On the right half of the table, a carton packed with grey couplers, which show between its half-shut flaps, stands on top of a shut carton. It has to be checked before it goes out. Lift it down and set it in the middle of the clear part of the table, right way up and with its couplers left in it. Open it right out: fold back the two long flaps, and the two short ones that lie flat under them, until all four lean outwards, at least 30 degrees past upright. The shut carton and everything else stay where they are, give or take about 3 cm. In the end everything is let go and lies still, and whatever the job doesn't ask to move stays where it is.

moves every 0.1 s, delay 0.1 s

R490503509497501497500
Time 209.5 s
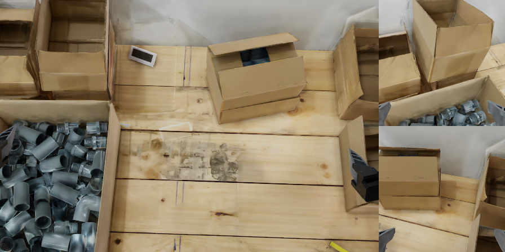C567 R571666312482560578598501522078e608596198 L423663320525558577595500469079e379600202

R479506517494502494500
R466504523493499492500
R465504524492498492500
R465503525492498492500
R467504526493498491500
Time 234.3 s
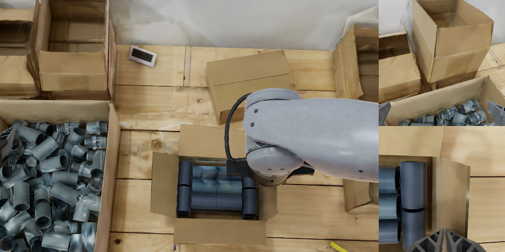C567 R537705307514599500599486497001e587598278 L423663320525558577595500469079e379600202

R521510498
R513507498
R507504499
R502488500
R499472500
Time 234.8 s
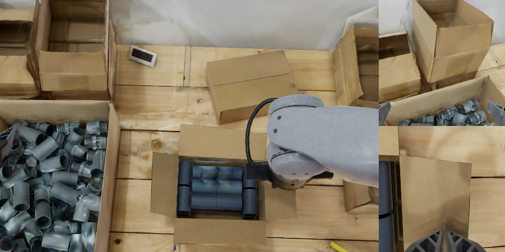C567 R545708306515599499599485496001e591598274 L423663320525558577595500469079e379600202

R497477502
R499491502
hold
hold
hold
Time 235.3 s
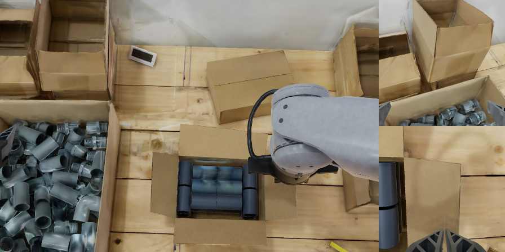C567 R544702307515599500599485496001e593595272 L423663320525558577595500469079e379600202

R503488499500500506540
R506475499500500512540
R512462502501501517540
R514457503501501519540
R516455504501502519532
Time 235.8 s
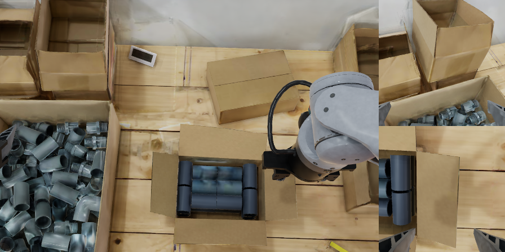C567 R546689305492600499600508499062e603590260 L423663320525558577595500469079e379600202

R515456504501502519516
R512466504502503515500
R510476503502503510500
R506488501501501505500
R503496502
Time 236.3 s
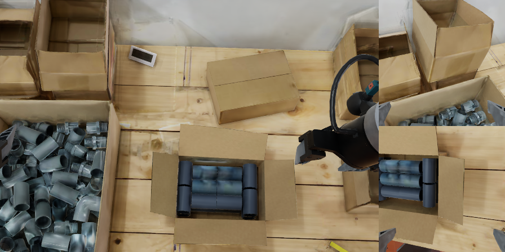C567 R551674306470595501595530497077e611588243 L423663320525558577595500469079e379600202

hold
hold
hold
hold
hold
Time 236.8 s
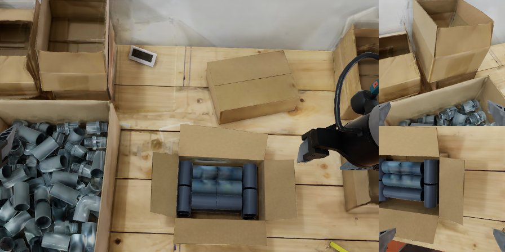C567 R551674306470595501595530497077e611588242 L423663320525558577595500469079e379600202

hold
hold
hold
hold
hold
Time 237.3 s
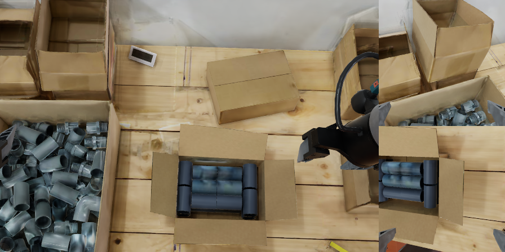C567 R551674306470595502595530497077e611588242 L423663320525558577595500469079e379600202

hold
hold
hold
hold
hold
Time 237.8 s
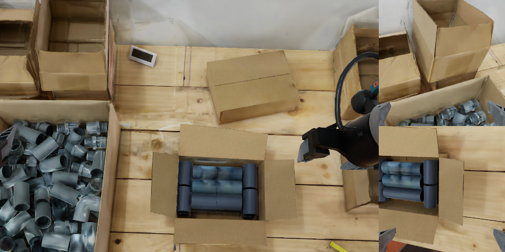C567 R551674306470595502595530497077e611588242 L423663320525558577595500469079e379600202

done
